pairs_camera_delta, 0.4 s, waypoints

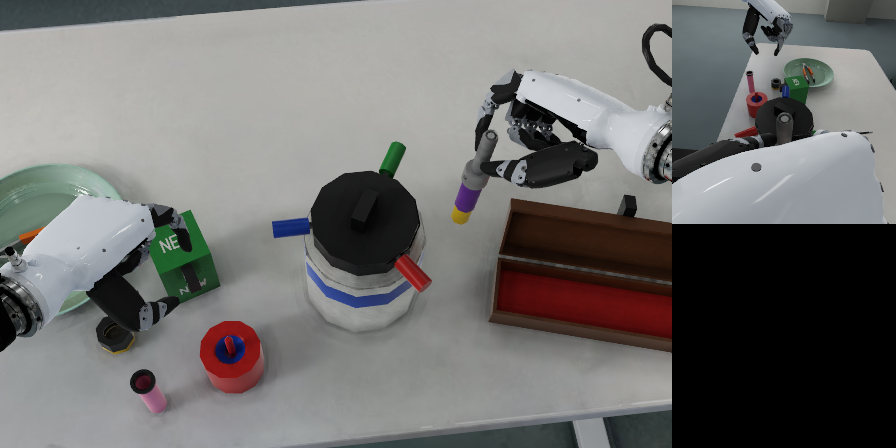R 130 -60 762, -88 33 35, -17 -89 43, 13, tips -26 121 183, -32 160 205, -38 125 157, -59 130 148, -79 136 140. L -144 46 771, 60 37 71, 18 -93 32, 44, tips 9 109 196, 11 187 203, 23 127 151, 45 133 145, 66 138 140. Camera 888, 0 -47 -88

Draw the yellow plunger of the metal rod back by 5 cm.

R: position x=-4 y=+42 z=-70 rotation rx=-1.0 ry=-0.9 rz=-6.8 grip=-13 thumb thumb_x=+0 thumb_y=-1 thumb_z=+0 | L: rotation rx=-0.1 ry=+0.0 rz=+0.1 grip=+5 thumb thumb_x=+0 thumb_y=+1 thumb_z=+0 index index_x=+0 index_y=-1 index_z=+0
